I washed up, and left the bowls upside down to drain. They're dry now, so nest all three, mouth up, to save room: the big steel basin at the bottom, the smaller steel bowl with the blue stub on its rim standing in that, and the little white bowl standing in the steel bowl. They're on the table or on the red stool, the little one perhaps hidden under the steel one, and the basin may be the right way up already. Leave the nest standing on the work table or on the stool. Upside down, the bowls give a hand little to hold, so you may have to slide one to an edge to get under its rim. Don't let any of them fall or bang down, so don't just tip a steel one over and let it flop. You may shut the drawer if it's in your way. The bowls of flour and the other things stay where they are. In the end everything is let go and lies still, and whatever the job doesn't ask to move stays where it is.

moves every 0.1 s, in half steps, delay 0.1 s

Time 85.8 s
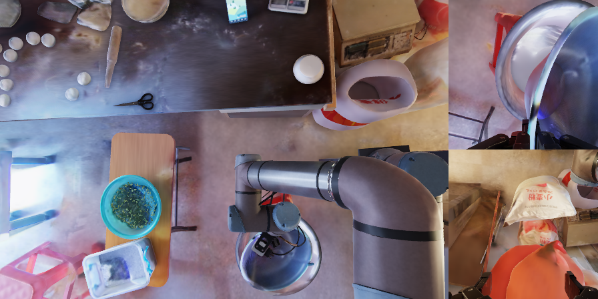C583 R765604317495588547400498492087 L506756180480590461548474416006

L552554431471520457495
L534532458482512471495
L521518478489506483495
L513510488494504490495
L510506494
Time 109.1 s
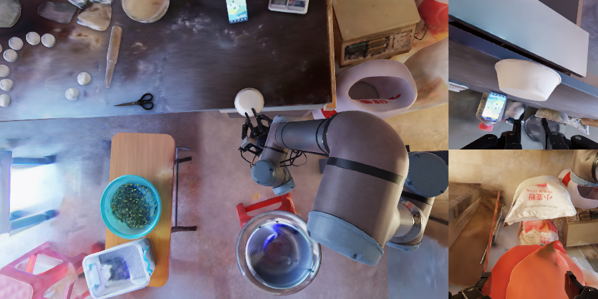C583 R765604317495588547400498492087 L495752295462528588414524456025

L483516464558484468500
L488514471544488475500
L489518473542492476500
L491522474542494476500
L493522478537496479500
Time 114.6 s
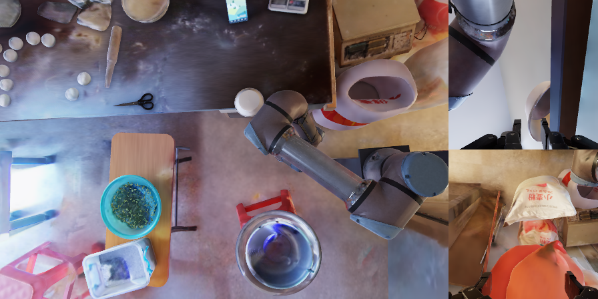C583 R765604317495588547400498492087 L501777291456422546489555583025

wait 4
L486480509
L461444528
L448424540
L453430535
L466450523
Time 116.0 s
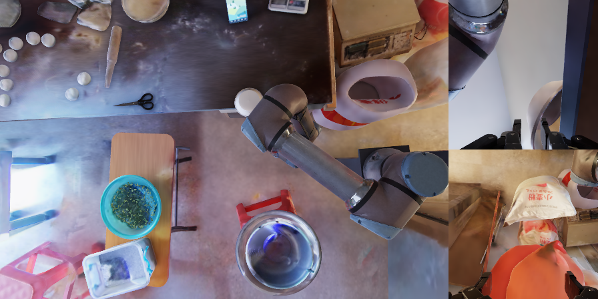C583 R765604317495588547400498492087 L495768296456422545489555583025

hold
hold
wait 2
L500500500500500500475
L500500500500500500475
L500500500500500500475
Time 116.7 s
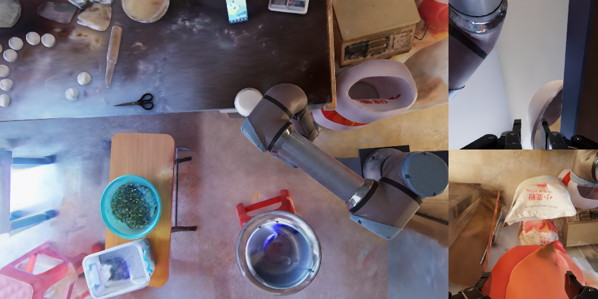C583 R765604317495588547400498492087 L495767296456422545489555583025

hold
L500500500500500500485
L500500500500500500493
L500500500500500500493
L500500500500500500493
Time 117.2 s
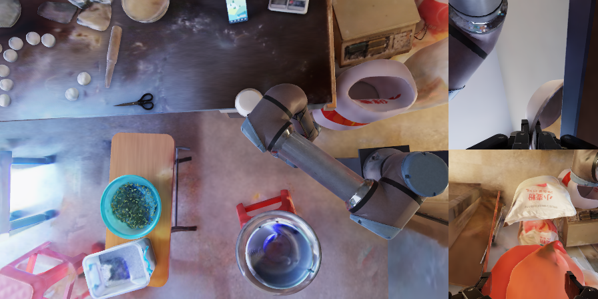C583 R765604317495588547400498492087 L495767296456422545489555583008

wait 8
L499490494
L501480486
L500470480
L501464476
L500460473
L500458473
L500458473
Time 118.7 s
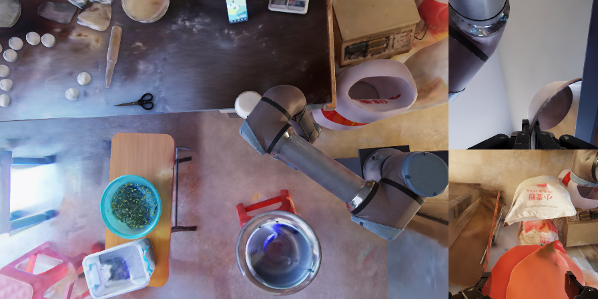C583 R765604317495588547400498492087 L495763294456422546489555583006

L500468480
L501478486
L502486492
L501492496
L500494498
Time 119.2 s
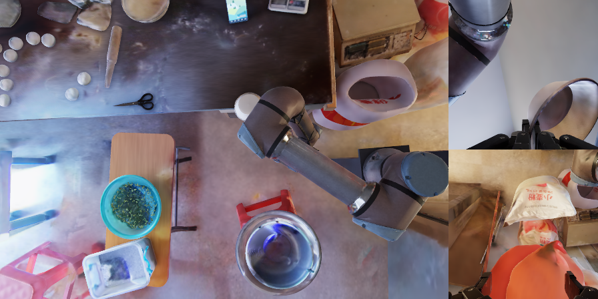C583 R765604317495588547400498492087 L495759291456422546489555583006

hold
hold
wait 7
L496502501
L485496501494494499495
L467490501490488498495
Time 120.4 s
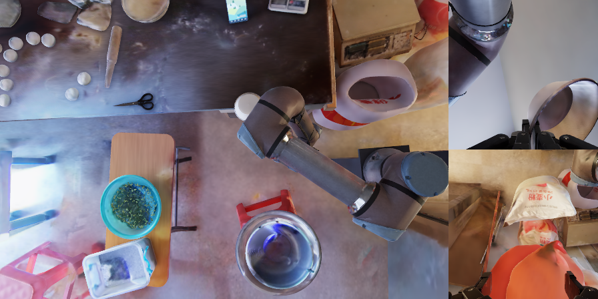C583 R765604317495588547400498492087 L495759291456422545489555583006

L445478500482480496495
L421466497474472496495
L402456491466466495495
L387448482460460495495
L378440469452456494495
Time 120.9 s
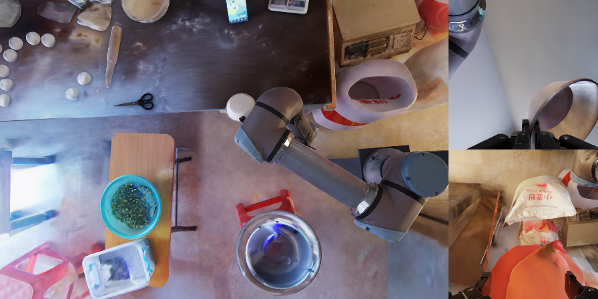C583 R765604317495588547400498492087 L486756291450428548481563575006

L375432452448452493495
L379426435442450492495
L389422416439448491495
L405420399435448488495
L425418383433450487495
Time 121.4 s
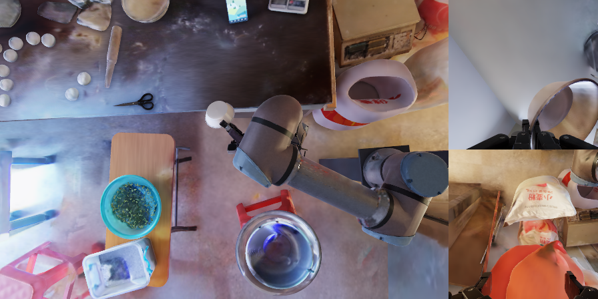C583 R765604317495588547400498492087 L467746284435444551469582549006

L446420372432452485495
L471424361432456485495
L497428356432460483495
L519434355434464482495
L541440358436468482495
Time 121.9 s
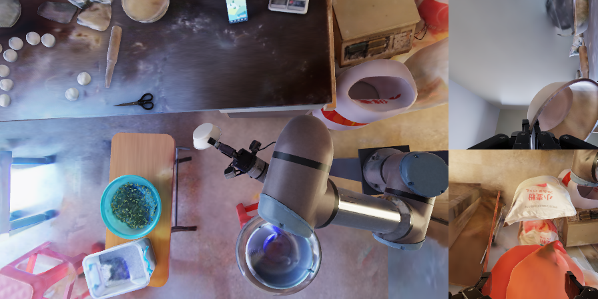C583 R765604317495588547400498492087 L459734265419468549468594509006

L558448365441472481495
L572456375447476482495
L580464388453480482495
L581470403459484483495
L575478418464486486495
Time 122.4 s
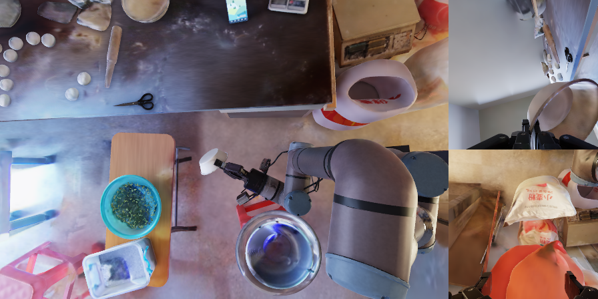C583 R765604317495588547400498492087 L466727247410489543477595478006

L565482436472490488495
L551488454479494491495
L533492470487496495495
L520496484493498496495
L510496490
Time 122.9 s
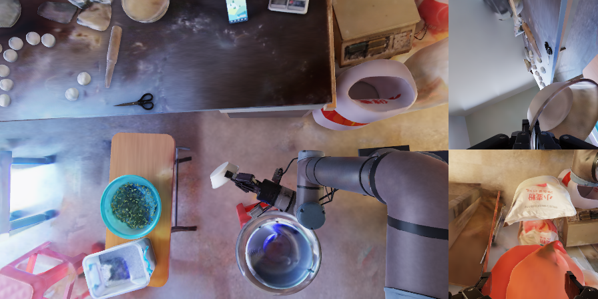C583 R765604317495588547400498492087 L475725237408501539485591462006

L507498495
L505498497
L502498498
hold
hold
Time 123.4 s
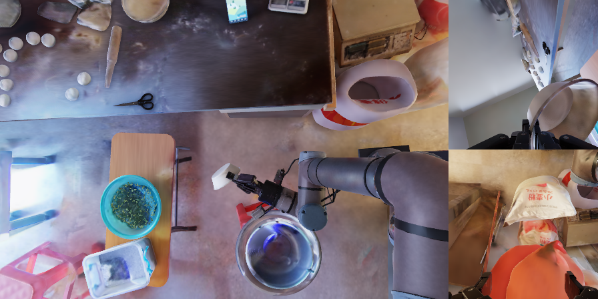C583 R765604317495588547400498492087 L477724236408503538487591460006

hold
L499502496
L497512485494496499495
L492526470486492497495
L489544448477488493495
L486562425466484488495
L486578403457480482495
L491592383448478476495
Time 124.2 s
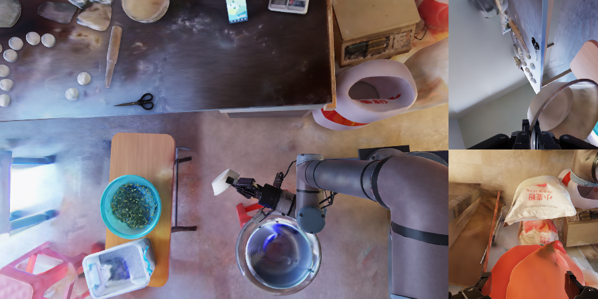C583 R765604317495588547400498492087 L476727232406507534489588454006

L499604365441476471495
L511614349434478465495
L524622335429480460495
L538626326424484455495
L555628322423488448495
